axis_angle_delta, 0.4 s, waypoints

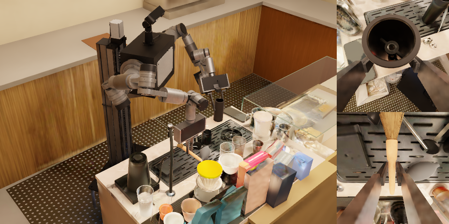R 420 -315 55, 1 1 -100, 49 87 1, 15. L 461 64 77, 39 -45 -81, -75 -66 0, 52. Base. Camera 837 -1678 1252, -30 77 -56, 93 36 0

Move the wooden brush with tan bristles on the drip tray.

right position: -0.2 -0.4 -3.6; rotation: 0.21 0.57 0.80 0.5; gripper: 0.0
left position: -0.1 0.1 0.0; rotation: -0.09 0.00 -1.00 0.2; gripper: 1.1
base: 0.0 0.0 0.0
